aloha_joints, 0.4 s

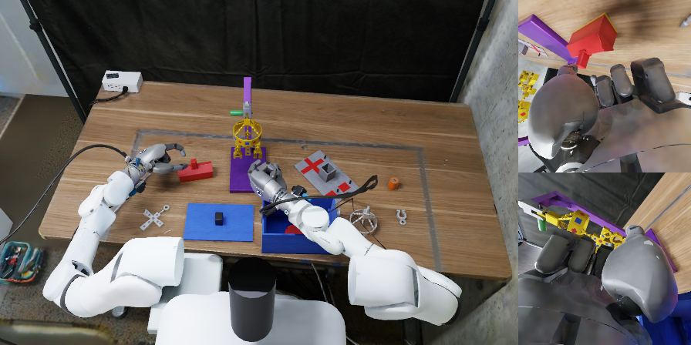R joints -45 -45 -52 -120 -149 6 7, 523 29 158, 96 -1 -28, -6 -98 -17, 38, tips 9 -136 240, 13 -187 243, 17 -136 140, 37 -141 133, 51 -143 120. L joints 61 46 4 -82 8 -21 -9, 554 306 100, 27 -72 -64, 94 33 4, 33, tips -38 142 238, -36 183 239, -8 145 143, 13 145 141, 30 153 122. Camera -339 -14 1292, 59 5 -81, 9 -100 1
[1.073, 0.808, 0.071, -1.434, 0.145, -0.371, -0.162, 0.35, -0.038, 0.142, 0.238, -0.036, 0.183, 0.239, -0.008, 0.145, 0.143, 0.013, 0.145, 0.141, 0.030, 0.153, 0.122, -0.778, -0.794, -0.905, -2.087, -2.606, 0.105, 0.115, 0.40, 0.009, -0.136, 0.240, 0.013, -0.187, 0.243, 0.017, -0.136, 0.140, 0.037, -0.141, 0.133, 0.051, -0.143, 0.120]

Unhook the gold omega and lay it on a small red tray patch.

[1.073, 0.808, 0.071, -1.434, 0.145, -0.371, -0.162, 0.37, -0.038, 0.142, 0.238, -0.036, 0.183, 0.239, -0.008, 0.145, 0.143, 0.013, 0.145, 0.141, 0.030, 0.153, 0.122, -0.708, -0.772, -0.960, -2.024, -2.707, 0.111, 0.048, 0.42, 0.009, -0.137, 0.239, 0.013, -0.187, 0.243, 0.017, -0.136, 0.140, 0.037, -0.141, 0.133, 0.051, -0.143, 0.120]
